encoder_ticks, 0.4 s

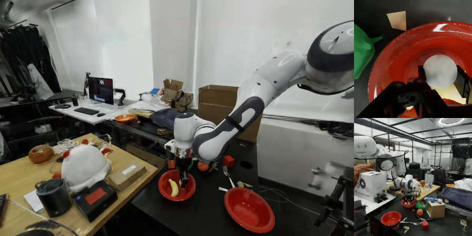R joints -9 74 29 -77 -46 140 -18, 662 179 47, 1 0 -100, -82 57 -1, 39. Camera 331 521 563, 69 -63 -36, -67 -74 1
1946,2894,2375,1170,1522,3644,1840,39

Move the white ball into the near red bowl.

1921,2823,2397,1105,1535,3622,1848,39
